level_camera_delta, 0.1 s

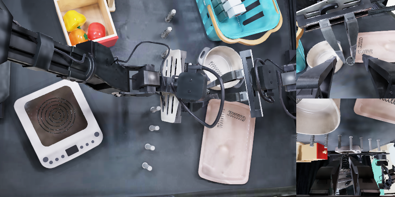R 291 609 87, -82 56 -11, 14 0 -99, 14. L 267 590 84, 94 34 0, -5 13 -99, 44. Camera 715, 22 97 10, 98 -22 0

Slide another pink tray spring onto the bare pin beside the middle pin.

R500500500500500500486 L500500500500500500501
